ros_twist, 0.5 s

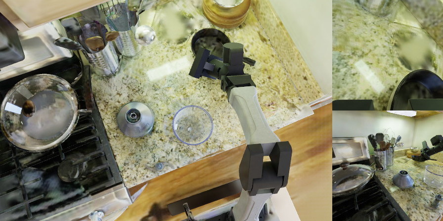R 559 -90 67, 72 32 -61, 66 -60 46, 7. Camera 246 165 903, 22 -7 -97, -33 -94 0

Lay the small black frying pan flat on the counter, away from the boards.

twist: {linear: {x: -0.079, y: -0.089, z: 0.004}, angular: {x: -0.01, y: -0.01, z: -0.36}}
gripper: {position: 0.000}
